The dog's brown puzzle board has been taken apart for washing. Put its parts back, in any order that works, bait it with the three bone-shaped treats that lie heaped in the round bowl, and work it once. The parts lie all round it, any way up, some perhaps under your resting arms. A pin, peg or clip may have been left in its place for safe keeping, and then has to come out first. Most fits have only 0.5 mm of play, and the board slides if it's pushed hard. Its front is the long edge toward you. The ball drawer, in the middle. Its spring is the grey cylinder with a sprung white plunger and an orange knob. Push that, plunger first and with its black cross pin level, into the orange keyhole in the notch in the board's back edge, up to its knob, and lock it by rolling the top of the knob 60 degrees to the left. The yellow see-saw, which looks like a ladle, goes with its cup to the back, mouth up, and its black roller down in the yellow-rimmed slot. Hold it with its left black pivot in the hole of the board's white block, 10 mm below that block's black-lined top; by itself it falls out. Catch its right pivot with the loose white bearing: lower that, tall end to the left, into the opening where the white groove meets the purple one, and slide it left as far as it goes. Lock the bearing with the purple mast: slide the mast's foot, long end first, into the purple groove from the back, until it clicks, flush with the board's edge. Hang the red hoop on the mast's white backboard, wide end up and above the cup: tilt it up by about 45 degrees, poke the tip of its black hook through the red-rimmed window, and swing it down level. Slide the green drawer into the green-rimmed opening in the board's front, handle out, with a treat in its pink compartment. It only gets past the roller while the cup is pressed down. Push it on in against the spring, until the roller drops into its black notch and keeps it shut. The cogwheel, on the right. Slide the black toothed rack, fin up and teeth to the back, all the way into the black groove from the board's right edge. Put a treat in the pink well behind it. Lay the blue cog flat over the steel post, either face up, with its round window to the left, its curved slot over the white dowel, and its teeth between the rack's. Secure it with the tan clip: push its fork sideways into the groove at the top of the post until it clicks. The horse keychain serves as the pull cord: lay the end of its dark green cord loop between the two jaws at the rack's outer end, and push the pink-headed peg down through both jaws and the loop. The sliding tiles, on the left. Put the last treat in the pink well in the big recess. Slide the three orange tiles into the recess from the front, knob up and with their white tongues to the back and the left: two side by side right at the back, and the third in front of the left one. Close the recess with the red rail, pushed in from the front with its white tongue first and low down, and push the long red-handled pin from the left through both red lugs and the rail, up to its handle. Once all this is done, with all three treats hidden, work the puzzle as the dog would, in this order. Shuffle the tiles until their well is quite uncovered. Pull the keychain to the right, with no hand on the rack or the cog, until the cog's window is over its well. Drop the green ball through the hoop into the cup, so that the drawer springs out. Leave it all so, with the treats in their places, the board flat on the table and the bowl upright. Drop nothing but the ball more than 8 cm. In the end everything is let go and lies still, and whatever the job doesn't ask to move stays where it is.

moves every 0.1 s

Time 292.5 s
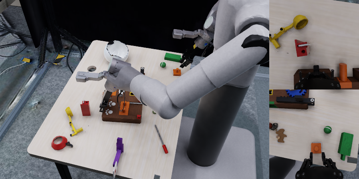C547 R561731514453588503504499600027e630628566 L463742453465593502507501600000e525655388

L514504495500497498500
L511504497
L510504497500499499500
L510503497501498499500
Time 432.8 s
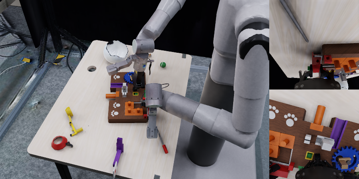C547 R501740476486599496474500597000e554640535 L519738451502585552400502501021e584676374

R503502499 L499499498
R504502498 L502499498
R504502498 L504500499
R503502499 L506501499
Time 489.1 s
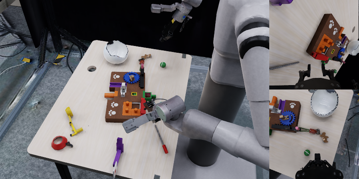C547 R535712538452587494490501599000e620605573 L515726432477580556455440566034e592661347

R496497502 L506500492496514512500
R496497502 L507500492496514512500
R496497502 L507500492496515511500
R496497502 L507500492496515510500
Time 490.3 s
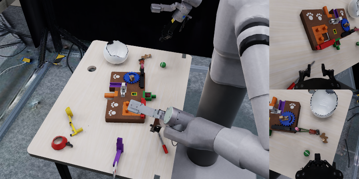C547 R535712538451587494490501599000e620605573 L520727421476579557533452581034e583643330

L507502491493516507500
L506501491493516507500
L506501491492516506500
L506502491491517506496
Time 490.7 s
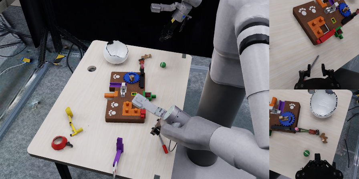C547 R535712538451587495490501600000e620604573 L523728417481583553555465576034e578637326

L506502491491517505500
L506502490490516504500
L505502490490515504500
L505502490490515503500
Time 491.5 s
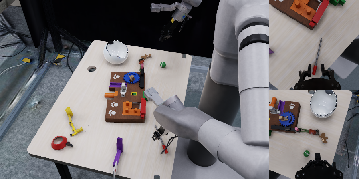C547 R535712539451587495490501600000e620604573 L528732406493596527588493548030e567634326

L506503491487513499500
L504503492487511499500
L504503494490509499500
L503502496492507499500
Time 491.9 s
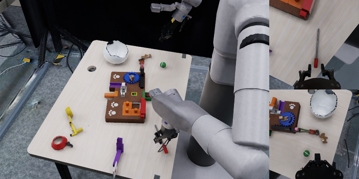C547 R535712539451587495490501600000e620604573 L531733402497599511594499535030e561638329

L503502496493505499500
L502502498494504499500e477495504
L501501497495503499500
L497500494495504500500
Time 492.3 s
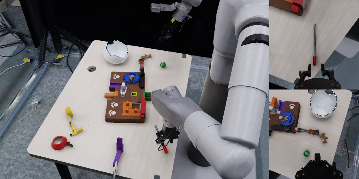C547 R535712539451587495490501600000e620604573 L532734400500600503595499530030e554637331

L498501494495503499500
L500501495494503499500
L497500496496503500500
L496499499
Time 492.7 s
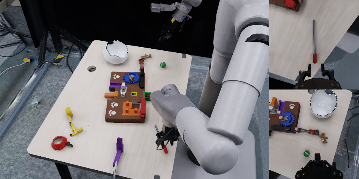C547 R535712539451587495490501600000e620604573 L532735399501600497596500526030e546633333

L498500500
hold
hold
L500509500
L499516500
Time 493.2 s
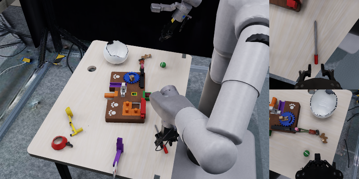C547 R535712539451587495490501600000e620604573 L532737398500600497597500526030e545634333

L502517500
L502514500
L502508500
L502507500e492497503
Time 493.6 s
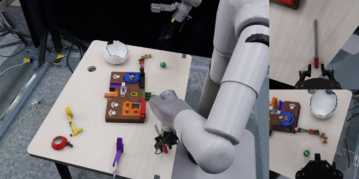C547 R535712539451587495490501600000e620604573 L532742398501600497596500526030e545636335

L501507501e491497504
L499507500
L499506501
L500506500
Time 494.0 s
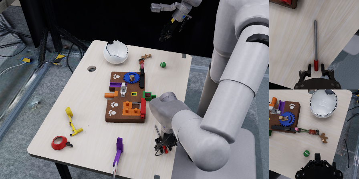C547 R535712539451587495490501600000e620604573 L532744398501600497597500526030e543636336

L500506500
L501506500
L502504501500501500470e494498503
L502502501500501500470e494497502
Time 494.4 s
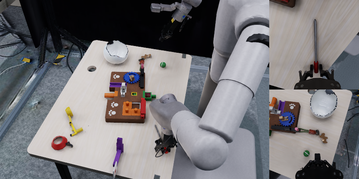C547 R535712539451587495490501600000e620604573 L532746398501600497597500526016e542636337

L499500501500500500482
L499499501500500500489
L500499501500500500489
L500500501500500500489
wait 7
R499496485499498498500 L500494500
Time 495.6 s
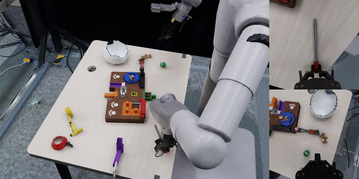C547 R535712538451587495490501599000e620605573 L532746398501600497597500526012e541635337

R498492471499496496500 L500488500
R495489460497495496500 L499484501
R495492472498496498500 L498489501
R496495473498496498500 L489491501501503501490
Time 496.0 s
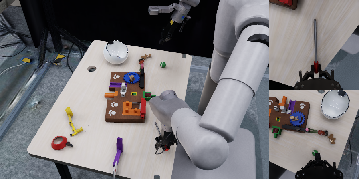C547 R534709527456589491485503599000e616608574 L532742398501600497597500525013e541633336

R498496467498496496500 L481489500501507500490e487484501
R496495458497494495500 L476487500501508501490e485481502
R496496471497495497500 L480491499500505502490
R496499472497496498500 L480495499500505501490
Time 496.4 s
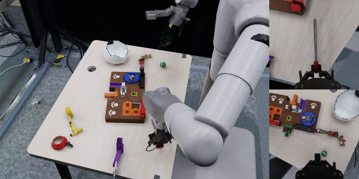C547 R533707516461591486480507598000e610612574 L525738399500600498599500517013e537628336

R498503467498496496500 L477497499501508500490
R497504461497494495500 L472497500501509501490
R496502472498496497500e483520495 L479498500500506501490
R497503478499497498500e488519495 L483500500500505501490
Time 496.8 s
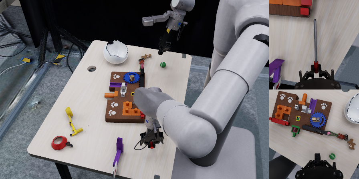C547 R531708505467593482476510596000e601619572 L517737398500600499600500506013e533625338

R502507478498497497500 L485502500501505500490
R502507478498497497500 L486502500501505500490
R500505484498498497500 L488501500500504501490
R501505486498498498500 L491501500
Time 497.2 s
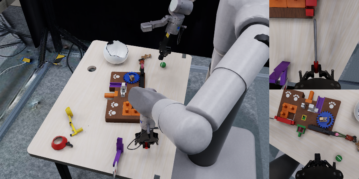C547 R531710498470593479473513595000e597623571 L512738398500600499600500500013e531624340

R500504489 L493501500500502500490e493495505
R501503490500499499500 L494501500500503500490e493494504
R502503492500499498500 L494500499
R502503492 L495500500
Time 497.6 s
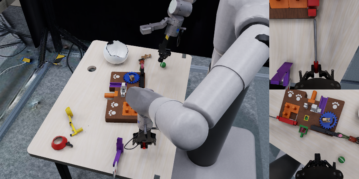C547 R531711495471593479472513595000e595625570 L510738399500600499600500498013e529623341

R501503493499499499500 L496501500500502500490
R501502493 L496501500
R501502494500499498500 L496501500
R502502496 L497500500
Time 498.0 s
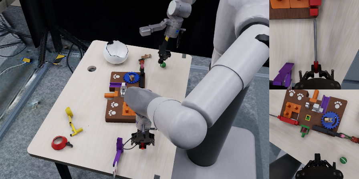C547 R531711493473594478472514595000e593626569 L508739399500600499600500496013e528623342

R501501497
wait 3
L500499502
L500499505
L500499506501501500490
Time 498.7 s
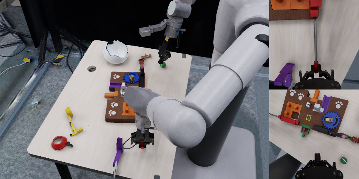C547 R531711493473594478471514595000e593627569 L508739399500600499600500496013e528623342

L500499506
L500499504
L500499505
L500499506
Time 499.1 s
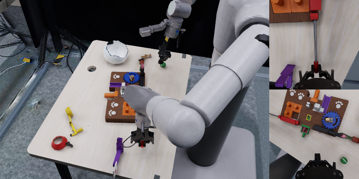C547 R531712493473594478471514595000e593627569 L508738400500600500600500495013e527623343

L501500505
L501500503
L501500503
L501500502
L501499502
L501499502
L501499502
L501499502
L501500502
L501500502
L501500502
L501500502
L501500502
L501500507500500499508
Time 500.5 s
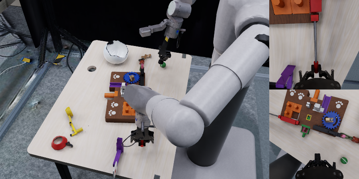C547 R531712493474594478471514595000e593627569 L508738402500600500600500496012e527624344

L501501512
L500501511
L500501504
L500501502
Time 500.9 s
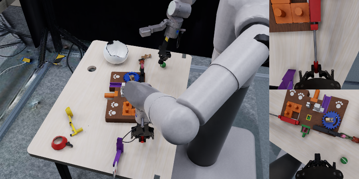C547 R531712493474594478471514595000e593627569 L508738406501600501600499495013e525625346

L499502503500499501500
L499502504
L500501502
L500501502
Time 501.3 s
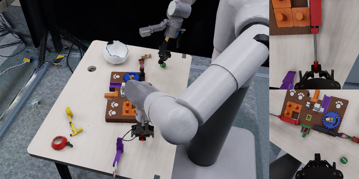C547 R531712493474594478471514595000e593627569 L509739408500600501600500496013e525626347

L499501503
L499501502e495498505
Le496497503
L499501497
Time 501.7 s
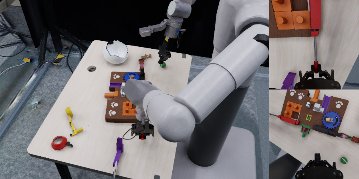C547 R531712493474594478471514595000e593627569 L509739410500600501600500496013e524626348

L499501497
L499501497
L499501497
L499501497
L499501497
L499500498
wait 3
L500500505
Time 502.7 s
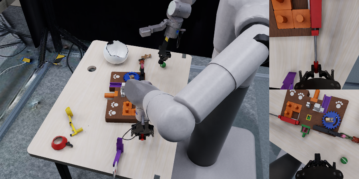C547 R531712493474594478471514595000e593627569 L508739409500600500600500496013e524626348

L500500511
L501500513
L501500511501501500500
L501500509
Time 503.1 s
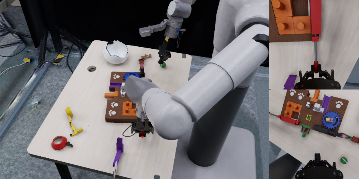C547 R531712493474594478471514595000e593627569 L509739413500600501600500495013e522627351

L500499508
L501499508
L501500506e494497506
L501500507e494496507
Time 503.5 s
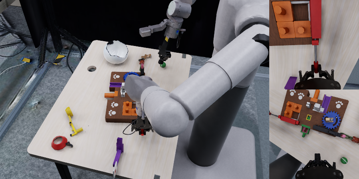C547 R531712493474594478471514595000e593627569 L509739415500600501600500496013e521627352

L500499507
L500500505
L500500503
hold
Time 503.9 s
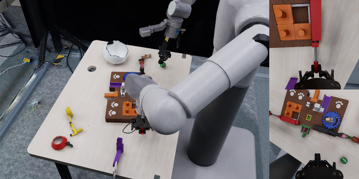C547 R531712493474594478471514595000e593627569 L509739416500600501600500495013e520627354

hold
L501500508
L501500514
L501500517
L501500517
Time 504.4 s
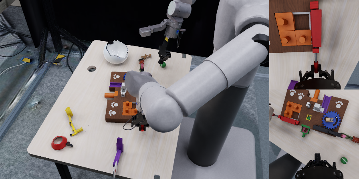C547 R531712493474594478471514595000e593627569 L509739420500600501600500495013e519628356

L501500511
L501500509e493497511
L501500510e492496512
L500499510
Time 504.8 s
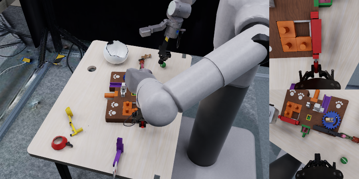C547 R531712493474594478471514595000e593627569 L509739425500600501600500495013e516628361

L500500506
L500500505
L500500506
L501500508e494496510
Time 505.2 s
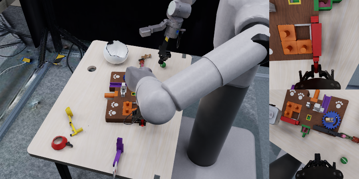C547 R531712493474594478471514595000e593627569 L509739427500600501600500496013e516628363

L501500505e493494510
L500499504
L500500504
L500500504
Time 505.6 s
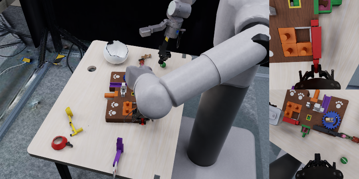C547 R531712493474594478471514595000e593627569 L509739428500600501600500495013e514627365

L500500503
L500499503
L500499503
L500499502
L500499502
L500499503
L500499503
L500499503
L500499502
L500499502
L500499502
L500499502
L500499502500500499514
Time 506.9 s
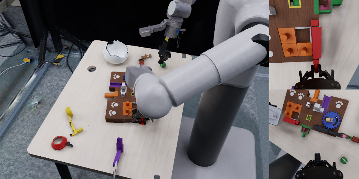C547 R531712493474594478471514595000e593627569 L509739429500600501600500495014e514627365

L500499502500500499514
L499500500500500500510
L500501498
L500501497
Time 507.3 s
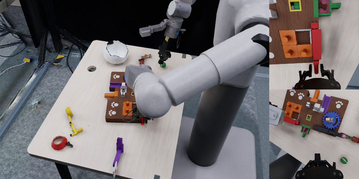C547 R531712493474594478471514595000e593626569 L509738430501600501600499495026e514627366

L500501497
L500501497
L500501497
L500501498
L500501498
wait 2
R500496515500502502500 L500491499
R501492529501504504500 L500482499
R502490540503505505500 L499476501
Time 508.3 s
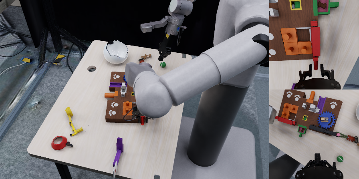C547 R531710499470593479473513596000e598623571 L509734429501600501600499495026e513624365

R503493527502503504500 L499483501
R502495528502504504500 L490487500499504502500e492480508
R503496533502505504500 L482488499497507503500e488473516
R504496541504506504500 L474485498496510505500
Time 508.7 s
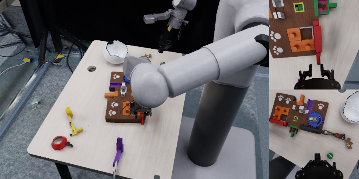C547 R532707511463591483478509597000e607616573 L505729429498600499599502488026e511617367

R504498527503504503500 L481490499497506503500
R504501526502504503500 L481494498497506503500
R504504531502504504500 L477496498497509504500
R505505541503506504500 L472495497496511505500
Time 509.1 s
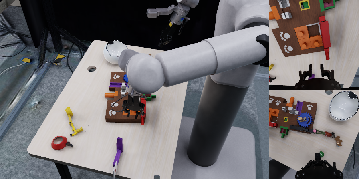C547 R532707520458590487482505598000e614611574 L499727428494600496598505479026e509612371

R504504528502504502500 L481496498497507503500
R504506528502504502500 L481497498497507503500
R503508532502504504500 L477498498497509504500
R506511541503505504500 L472497497496510505500
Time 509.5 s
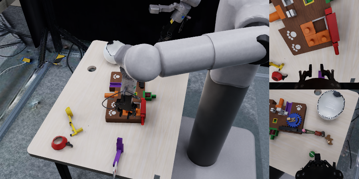C547 R533709532452588492487503599000e619606574 L490726427488599493594508467026e507607376

R505508527502504502500 L482497498497506503500
R504504512 L477498498497509504500
R501501502 L468500497495513505500e499502507
L473500496496509504500e500506502
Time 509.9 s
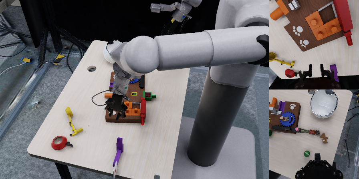C547 R534712538451587494490501600000e620605573 L479725426480597489586512451026e507605380

L477503499497509503505
L470505497495513505505
L474503497496509504500e500508504
L474504497496509504500e500513500
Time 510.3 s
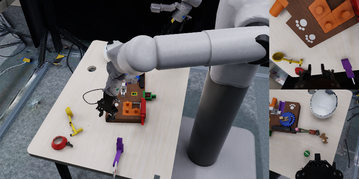C547 R534712538451587495490501600000e620605573 L468726425473595487577514438030e506607382

L471509497496512505500
L477507497496509504500
L477508497496509503500
L474508498496511504500e501517500
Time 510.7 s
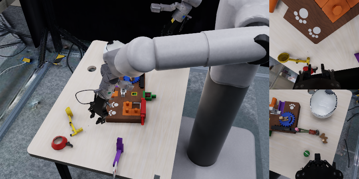C547 R534712538451587495490501600000e621605573 L457729425465593487565514426030e506611385

L475509496496510504500e502520497
L490508498499503501500
L490505498499503501500
L487504500498505502500
